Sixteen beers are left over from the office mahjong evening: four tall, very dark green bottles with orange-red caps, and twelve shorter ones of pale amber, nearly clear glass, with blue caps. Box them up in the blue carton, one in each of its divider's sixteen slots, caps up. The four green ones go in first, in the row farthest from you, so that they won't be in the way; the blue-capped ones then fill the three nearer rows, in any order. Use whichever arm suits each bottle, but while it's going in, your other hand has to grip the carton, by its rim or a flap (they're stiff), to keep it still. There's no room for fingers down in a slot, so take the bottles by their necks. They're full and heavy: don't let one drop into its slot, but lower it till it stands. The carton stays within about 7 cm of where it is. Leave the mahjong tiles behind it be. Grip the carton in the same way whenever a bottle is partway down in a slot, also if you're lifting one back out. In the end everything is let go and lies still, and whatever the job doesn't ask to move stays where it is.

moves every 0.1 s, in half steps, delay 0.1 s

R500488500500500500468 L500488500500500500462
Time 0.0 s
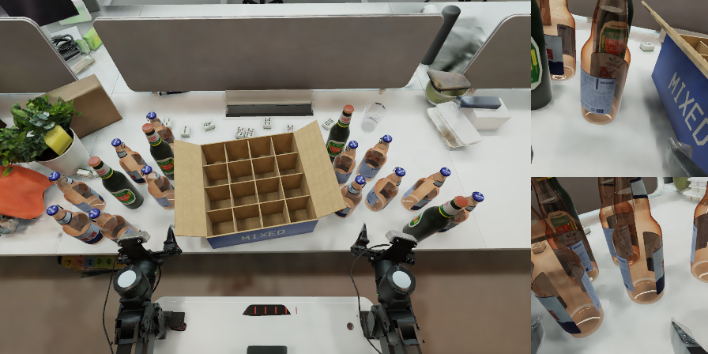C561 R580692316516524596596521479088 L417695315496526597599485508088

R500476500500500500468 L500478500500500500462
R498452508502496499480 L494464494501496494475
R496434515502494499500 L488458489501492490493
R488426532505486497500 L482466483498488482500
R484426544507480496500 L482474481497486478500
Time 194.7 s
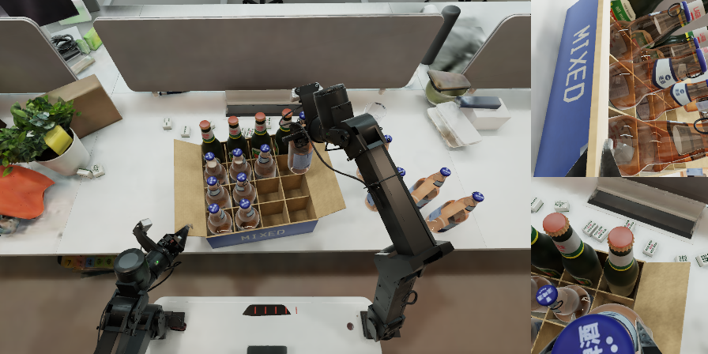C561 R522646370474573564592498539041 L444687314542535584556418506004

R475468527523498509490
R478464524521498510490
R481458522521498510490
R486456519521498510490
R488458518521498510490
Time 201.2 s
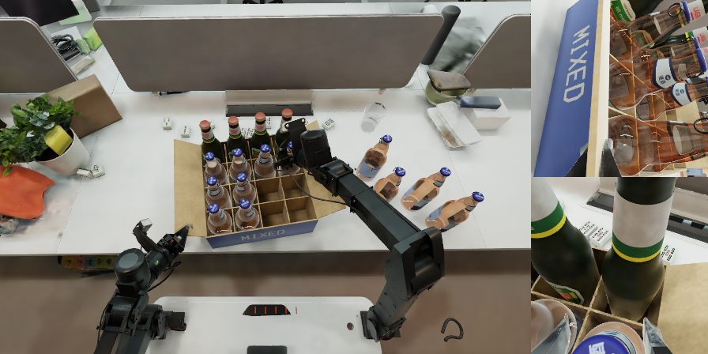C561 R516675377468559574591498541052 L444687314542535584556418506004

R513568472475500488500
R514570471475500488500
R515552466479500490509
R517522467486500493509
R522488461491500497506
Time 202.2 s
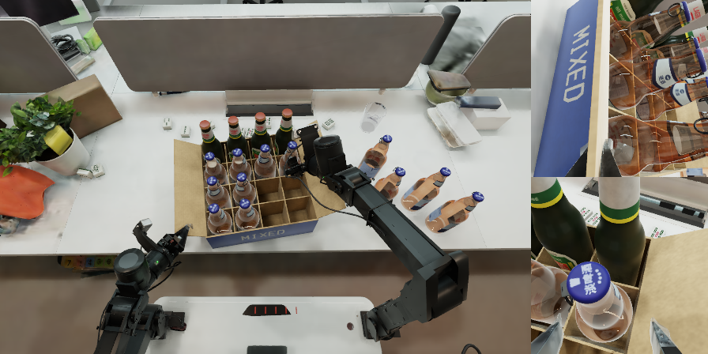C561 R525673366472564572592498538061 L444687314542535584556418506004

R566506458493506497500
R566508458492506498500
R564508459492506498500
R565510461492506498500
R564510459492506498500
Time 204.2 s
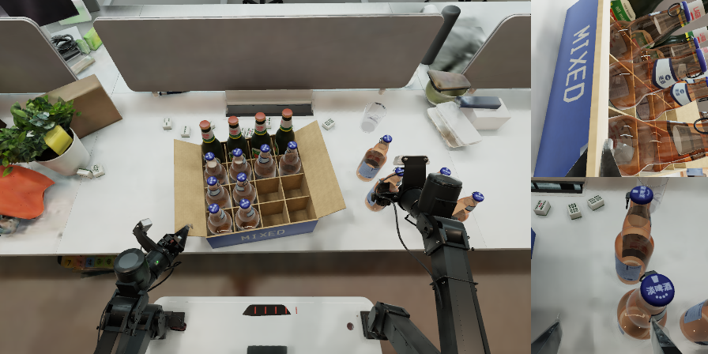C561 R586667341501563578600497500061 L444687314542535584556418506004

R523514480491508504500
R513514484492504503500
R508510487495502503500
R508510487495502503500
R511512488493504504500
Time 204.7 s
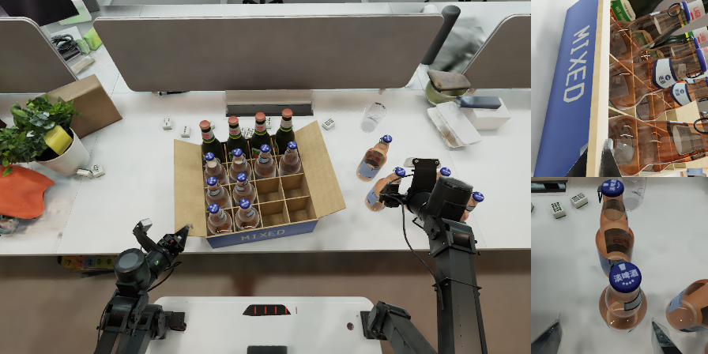C561 R591667339505563577600497495061 L444687314542535584556418506004

R511514488492504503500
R510514486492504503500
R507512488493502504500
R501512490493502504500
R494512492493500504500
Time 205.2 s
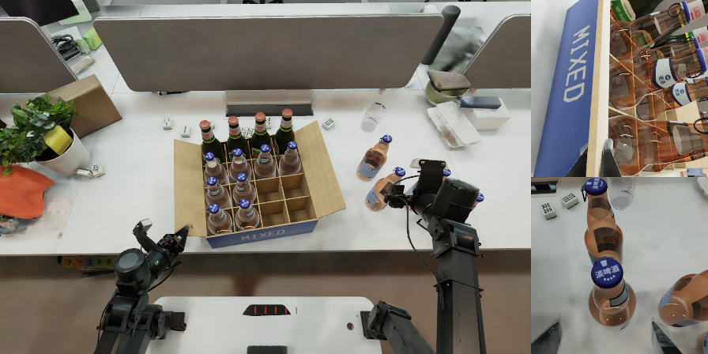C561 R594667338508563577600497491061 L444687314542535584556418506004

R494512492493500504500
R497512492494500502500
R497512492494500502500
R497508495
R498506497
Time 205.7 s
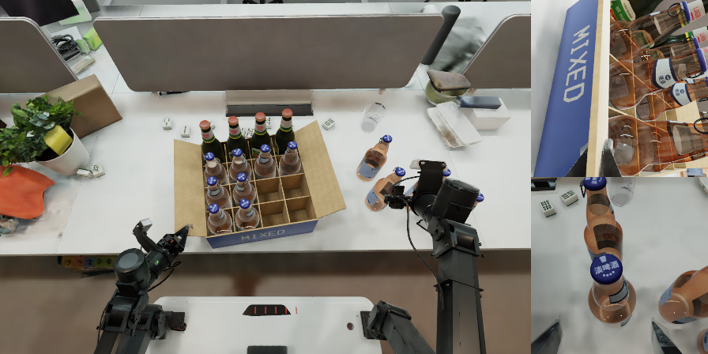C561 R594668337508565576600498492061 L444687314542535584556418506004

R501504497
hold
hold
R500506507
R500512514
R502524532
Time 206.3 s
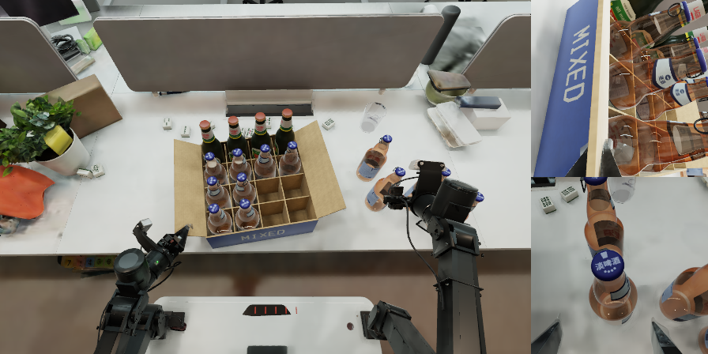C561 R594669337508566575600498492061 L444687314542535584556418506004

R505532543
R505538550
R503536551
R503534551
R503532548
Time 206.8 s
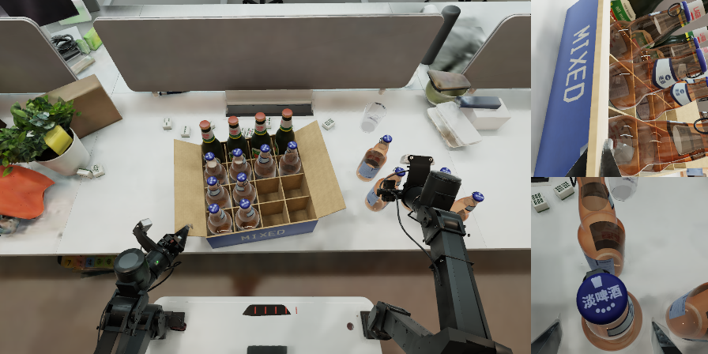C561 R594679348507567574600498492061 L444687314542535584556418506004

R505522535503500501495
R502514525503500501495
R502504513503500501460
R500500507503500501460
R499496503503500501460
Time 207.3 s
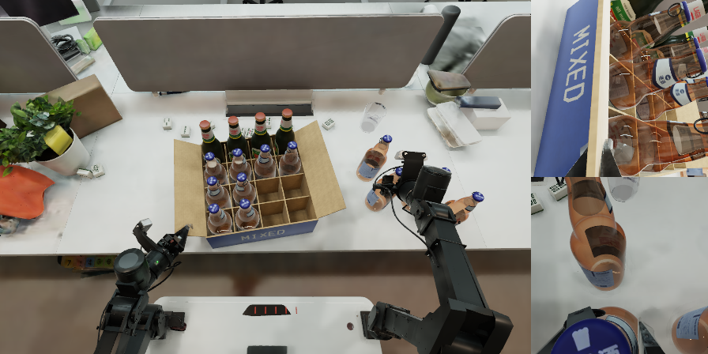C561 R594682353507567574600498492042 L444687314542535584556418506004

R501496504503500501460
R501496504503500501460
R499496503503500501460
R501464509513500498490
R502430513522500497490
R497400509519498497490
R491372511518496498490
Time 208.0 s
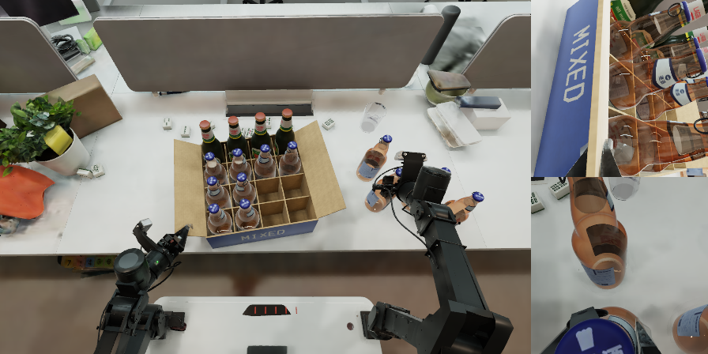C561 R594682351507568573600499492040 L444687314542535584556418506004

R477342516521492496490
R464332515524488496490
R447338507519484497490
R442350500514482500490
R438356498514482500490
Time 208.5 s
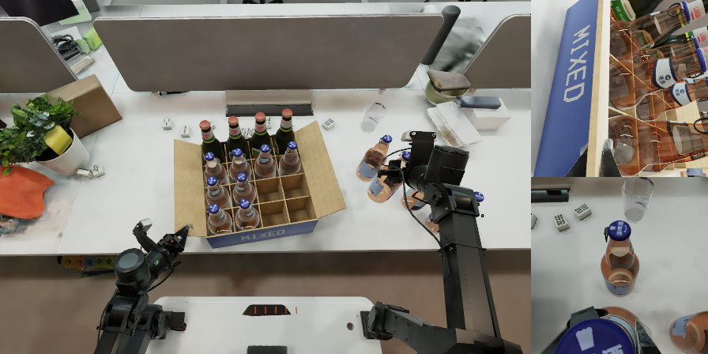C561 R587658351503567574600498498040 L444687314542535584556418506004

R440362500514482500490
R432364500514482500490
R427368499514480500490
R427388499514480500490
R431408498516480502490
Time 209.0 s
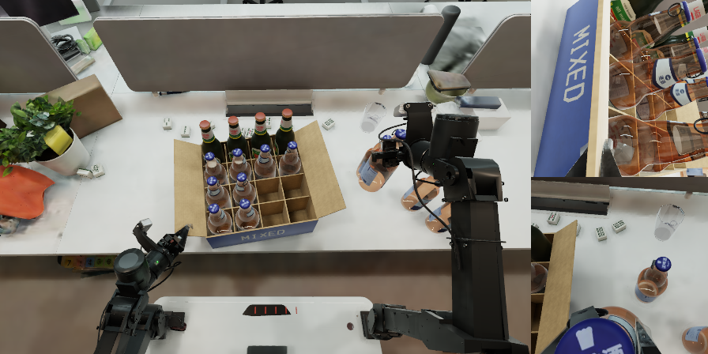C561 R572634350492568573599499512040 L444687314542535584556418506004

R433430501513480501490
R433438504513480501490
R427446506516480502490
R424452505517480503490
R425460507518480505490
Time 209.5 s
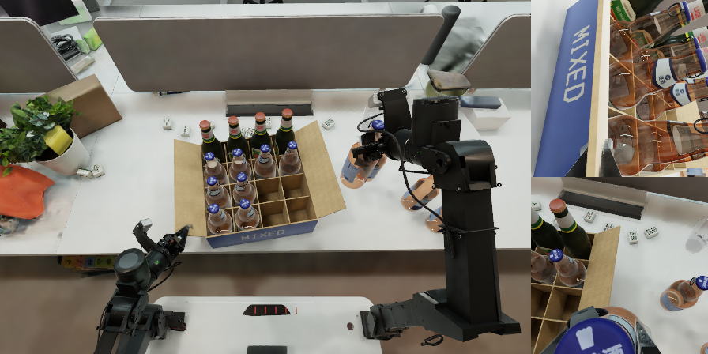C561 R554628348480570568596499529040 L444687314542535584556418506004

R426464509518480505490
R427468510519482504490
R425472514521482505490
R425474517522482507490
R426478519520484508490
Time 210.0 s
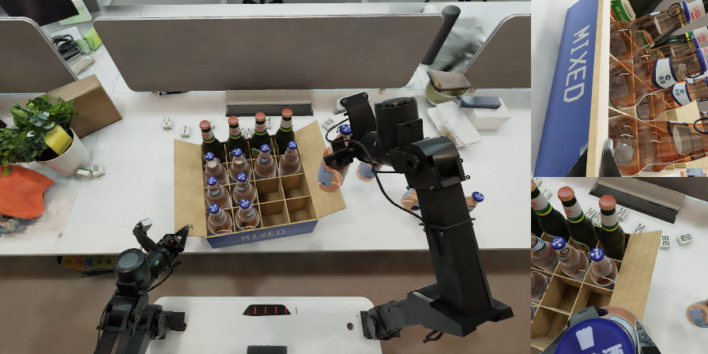C561 R539631348471572564591499542040 L444687314542535584556418506004

R427480517520484508490
R427480517520484508490
R427480517521486510490
R426480519519486511490
R426480519519486511490
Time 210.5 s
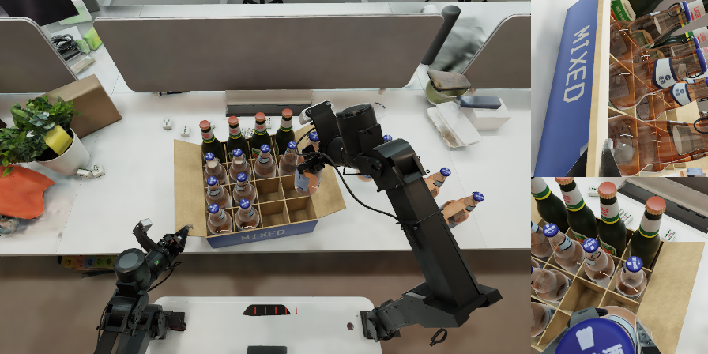C561 R521639348463572558584499554040 L444687314542535584556418506004

R427480517519486511490
R426480516519486511490
R432478517519488511490
R451468516521492513490
R461466517519494514490
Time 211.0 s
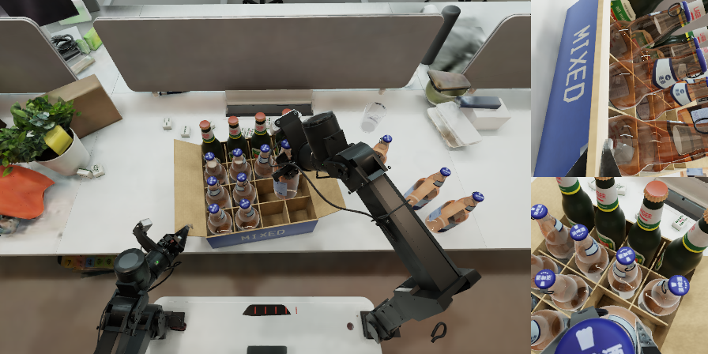C561 R507647348457573554578499563040 L444687314542535584556418506004

R464464515519496514490
R463464517519496514490
R464464515519494514490
R470458513519494514490
R476456511519496514490
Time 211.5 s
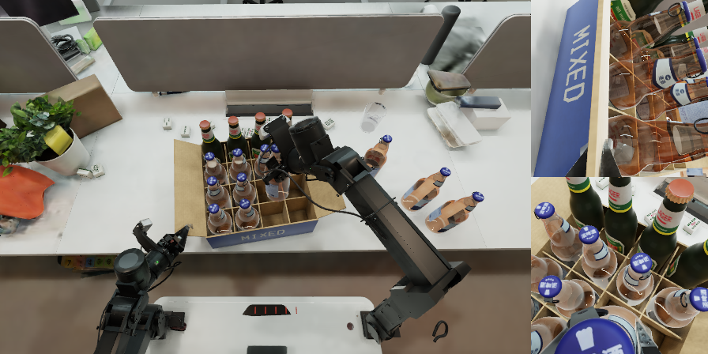C561 R503651349456572553577499564040 L444687314542535584556418506004

R479456512519496514490
R479458512518496512490
R482456512519498514490
R480456513519498514490
R483452514519498514490
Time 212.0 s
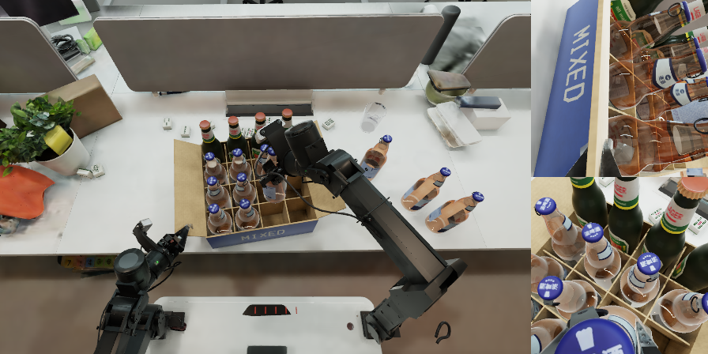C561 R501655349455572553576499565040 L444687314542535584556418506004

R488448511516498513490
R489448509516498513490
R489448509516498513490
R489448509516498513490
R489448509516498513490
R491452508515498512490
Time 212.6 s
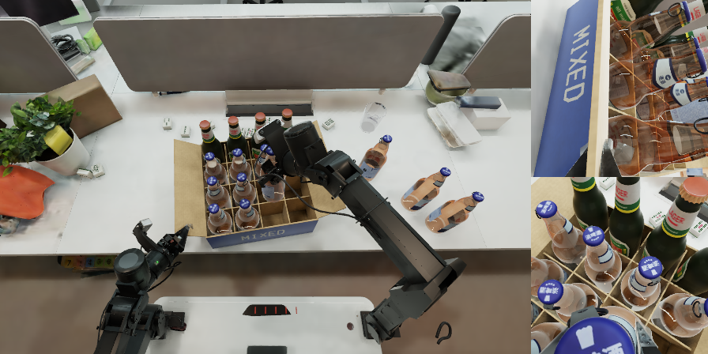C561 R500654350454571554576499565040 L444687314542535584556418506004

R492460506511498509490
R495474503508500504490
R498486501
R501494502
R501496502
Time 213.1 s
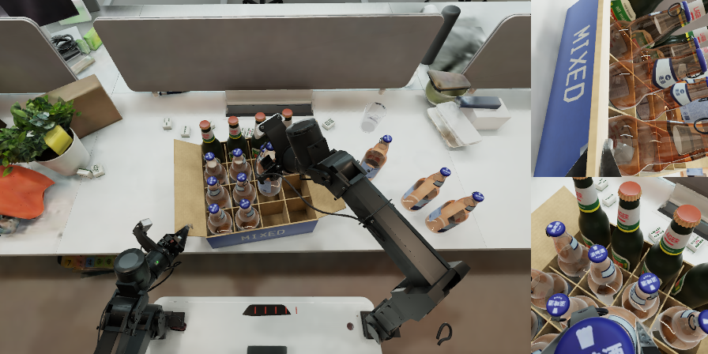C561 R499649351451566557575499566040 L444687314542535584556418506004

R501496502
hold
hold
hold
hold
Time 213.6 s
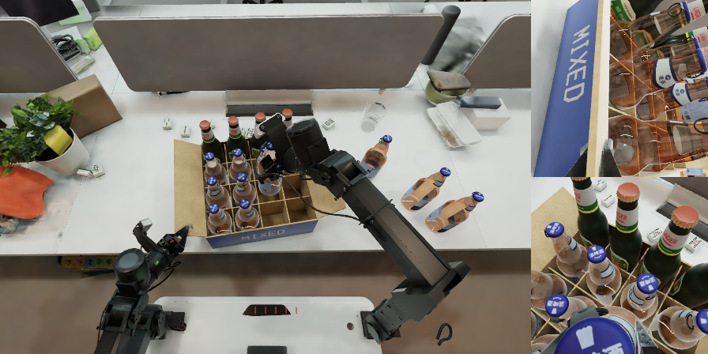C561 R499649351452566557575498566040 L444687314542535584556418506004

R501508497
R501518494
R501526494
R501532497
R500538500
R499540503
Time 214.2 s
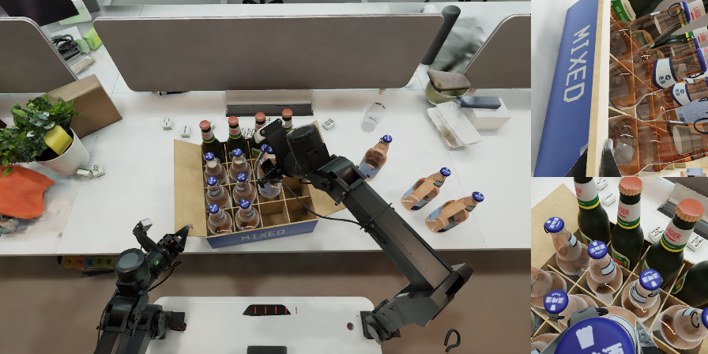C561 R499652350451565558575498566040 L444687314542535584556418506004

R499556503
R499570503
R499578503
R499572503
R499546503
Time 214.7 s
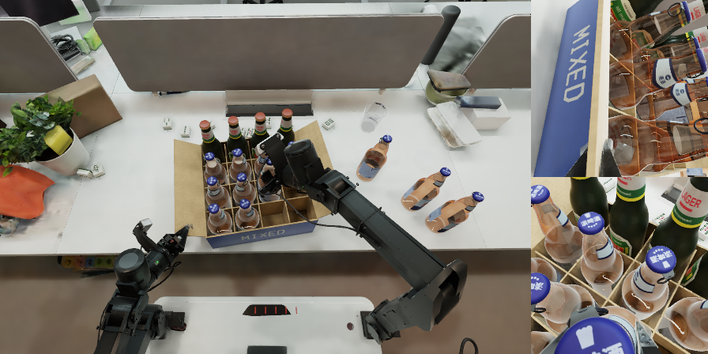C561 R499666350452566557575498566040 L444687314542535584556418506004

R499534503
R499530503
R501536502
R503536501
R503530501
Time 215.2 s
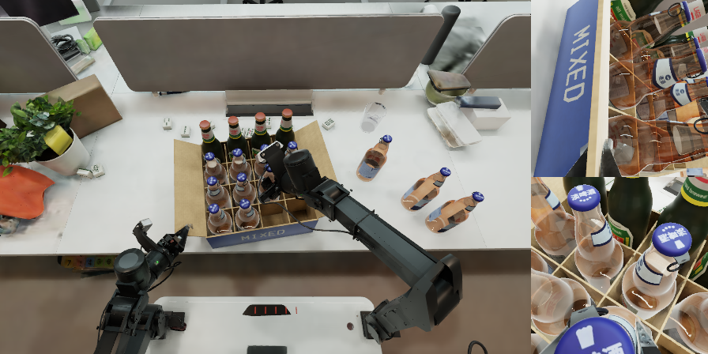C561 R499675350451565558575498566040 L444687314542535584556418506004

R501522502
R501522502
R501526502
R503530501
R503530501
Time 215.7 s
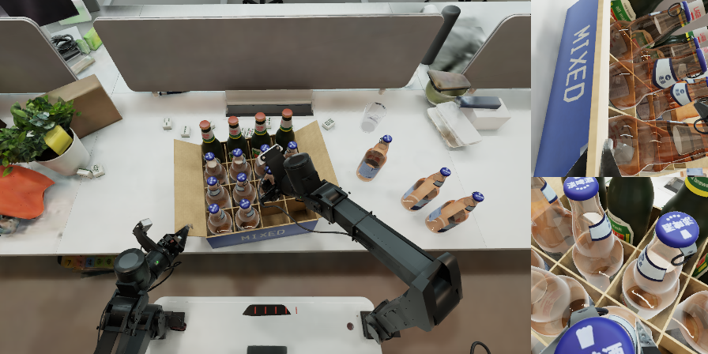C561 R499676350451564559575498566040 L444687314542535584556418506004

R503526501
R501520502
R501518502
R503518501
R503518501
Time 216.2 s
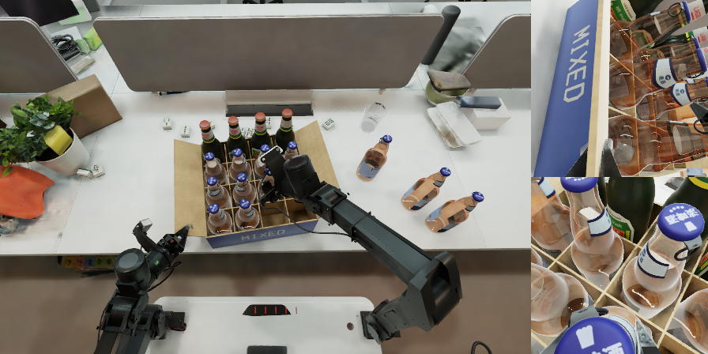C561 R499678350451564559575498566040 L444687314542535584556418506004

R503518501
R502514499
R502510499
R502504499
hold
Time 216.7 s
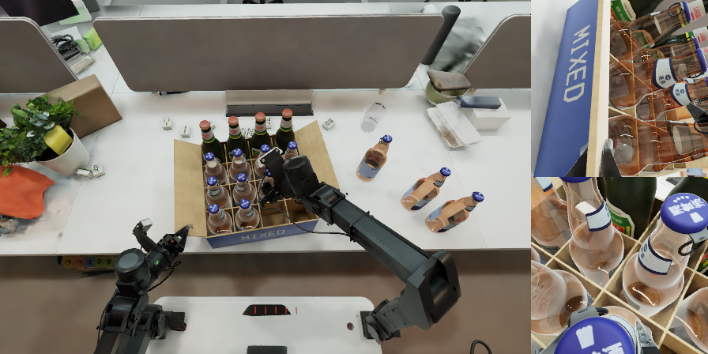C561 R499680350451565558575498566040 L444687314542535584556418506004

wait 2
R502516499496500498490
R503528498495500496490
R502524496495500496514
R502516496496500498513
R502516496496500498511
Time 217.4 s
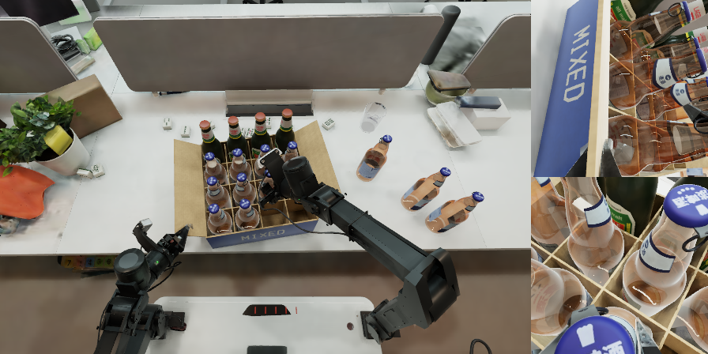C561 R498679351450563559575498566046 L444687314542535584556418506004

R512540482486500490500
R516556477481500486500
R516558477480500485500
R521540474484500487510
R523516473489500491510
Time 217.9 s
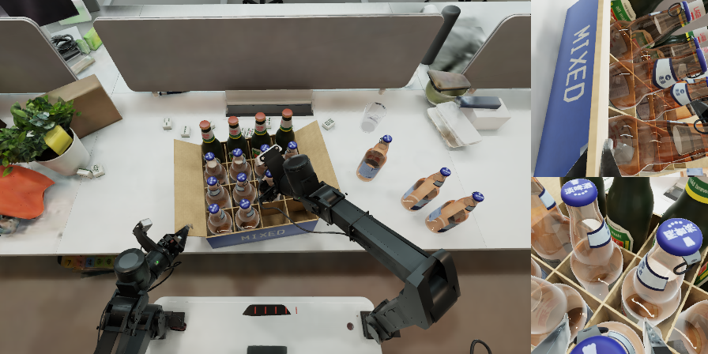C561 R498679351450563559575498566056 L444688314542535584556418506004

R532488472494500494506
R539472469496502498500
R557484477495508496500
R569496485492510496500
R576504495492514496500
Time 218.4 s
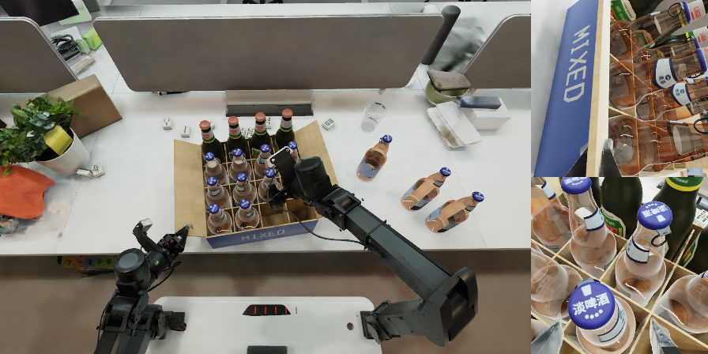C561 R506673347452563561577498563061 L444688314542535584556418506004

R578506498493516497500
R576506502495516496500
R575506505493516497500
R575508508493518497500
R572510507493518497500
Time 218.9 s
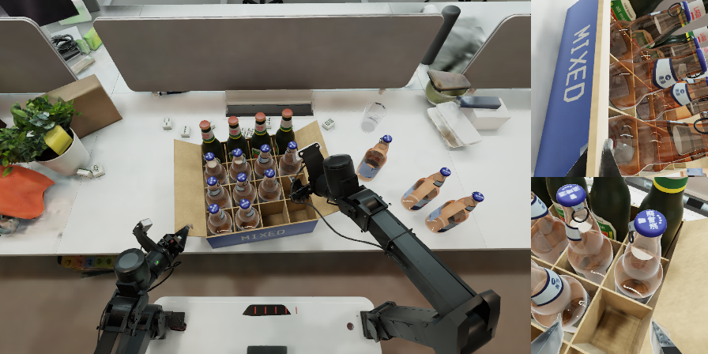C561 R524671350461563567586498552061 L444688314542535584556418506004

R572510507493518497500
R573508509493518497500
R573508509493518497500
R570510508494518499500
R570510508494518499500
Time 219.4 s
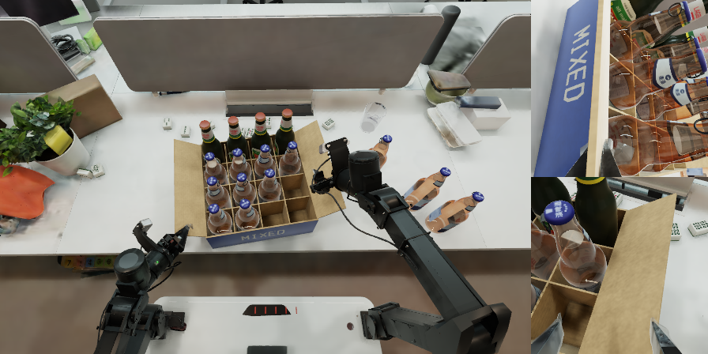C561 R543670355474564572593498536061 L444688314542535584556418506004

R572508510494518499500
R572506510494518499500
R570506511494518499500
R568506512494518499500
R568506512493518500500
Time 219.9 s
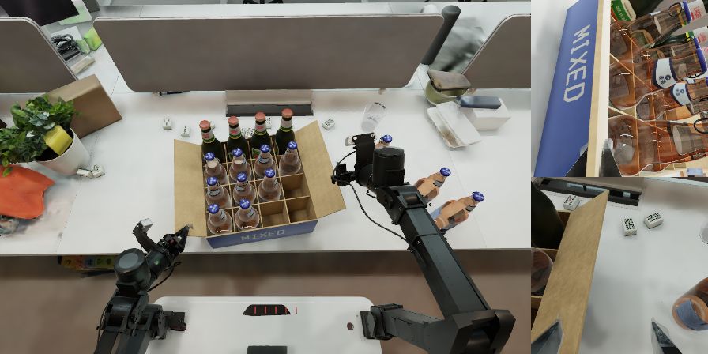C561 R559669358485563576598498522061 L444688314542535584556418506004

R570508511493518500500
R570508511494518502500
R568508512494516502500
R564508513494516502500
R542508505496510501500
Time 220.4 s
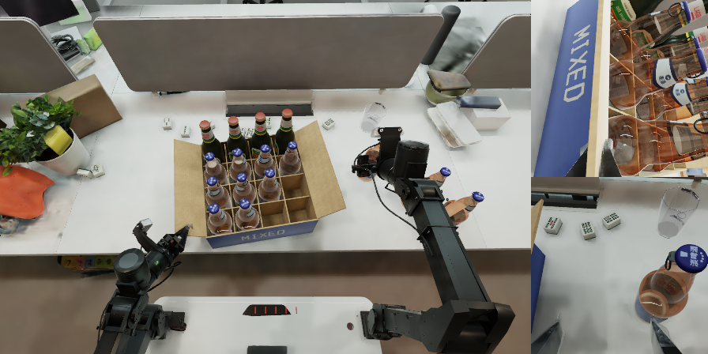C561 R576668363496563577600498506061 L444688314542535584556418506004

R533510502493508500500
R532508505496508501500
R531508503494508502500
R528508503496506501500
R517508501496504501500
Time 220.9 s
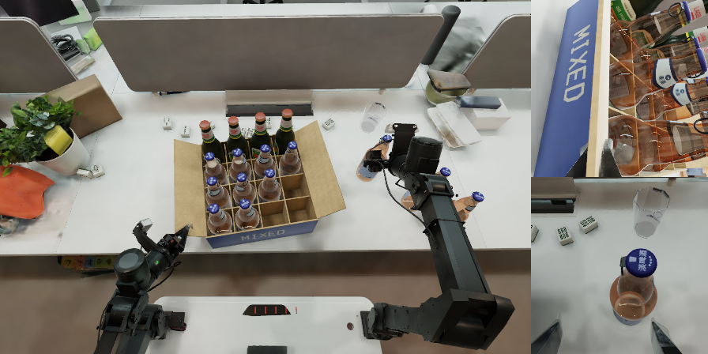C561 R586667365503563577600498498061 L444688314542535584556418506004

R513510498494504502500
R514508500496502501500
R516510499496504501500
R513510498494504502500
R513508501494504502500
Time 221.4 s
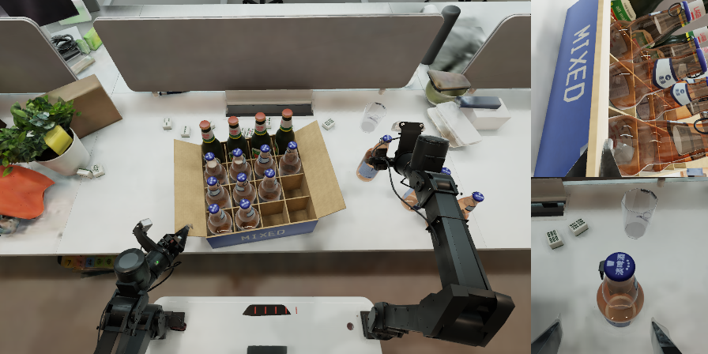C561 R589667366505564577600498495061 L444688314542535584556418506004

R512508499496502501500
R507512496494502502500
R501514494494500502500
R498514494494500502500
R498512494494500502500
